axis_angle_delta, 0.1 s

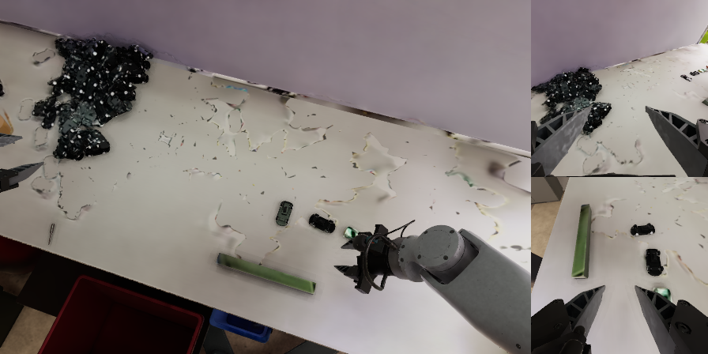R 389 -151 46, 5 58 -81, 99 -12 -3, 44. L 360 515 197, 75 -37 -55, -45 -89 -1, 83. Camera 156 -51 848, 41 13 -90, 30 -95 0

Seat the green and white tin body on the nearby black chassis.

right position: 4.4 -2.7 0.3; rotation: -0.95 0.04 -0.30 10.1; gripper: 4.5
